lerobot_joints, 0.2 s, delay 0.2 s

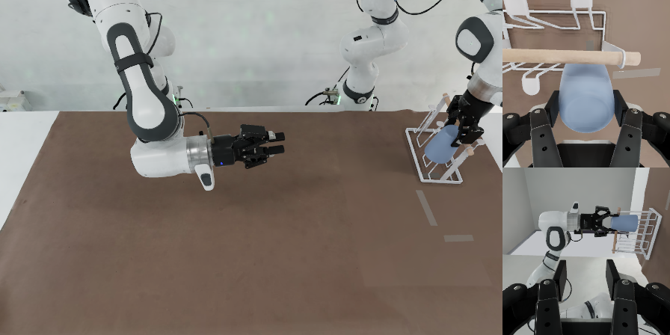R joints -5 18 24 -109 95 105 -39, 537 36 295, -11 99 6, -1 6 -100, 44. L joints 13 -20 0 -133 0 114 -71, 425 552 191, -1 1 -100, 100 -4 -2, 64. Camera 1051 -49 891, -59 2 -80, 2 100 1
{"right_j1.pos": -4.8, "right_j2.pos": 17.8, "right_j3.pos": 24.1, "right_j4.pos": -109.3, "right_j5.pos": 95.1, "right_j6.pos": 104.5, "right_j7.pos": -39.4, "right_grip.pos": 49, "left_j1.pos": 13.3, "left_j2.pos": -20.0, "left_j3.pos": -0.3, "left_j4.pos": -133.4, "left_j5.pos": 0.0, "left_j6.pos": 114.3, "left_j7.pos": -70.8, "left_grip.pos": 73}

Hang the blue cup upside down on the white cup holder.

{"right_j1.pos": -4.8, "right_j2.pos": 17.8, "right_j3.pos": 24.1, "right_j4.pos": -109.3, "right_j5.pos": 95.1, "right_j6.pos": 104.5, "right_j7.pos": -39.4, "right_grip.pos": 49, "left_j1.pos": 13.9, "left_j2.pos": -18.5, "left_j3.pos": 0.2, "left_j4.pos": -138.0, "left_j5.pos": -0.4, "left_j6.pos": 120.9, "left_j7.pos": -69.3, "left_grip.pos": 27}
